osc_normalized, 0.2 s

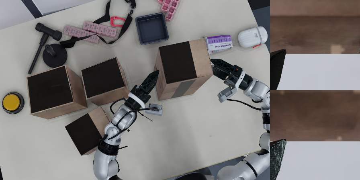R 370 -207 316, 75 66 0, 0 0 100, 82. L 392 -30 315, 54 -84 0, -1 -1 -100, 82. Camera 200 105 1547, 14 -5 -99, -33 -94 0

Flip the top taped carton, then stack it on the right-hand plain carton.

[-0.013, 0.083, 0.001, 0.001, -0.001, 0.009, -1.00, -0.037, -0.069, 0.007, 0.000, -0.002, -0.006, -1.00]
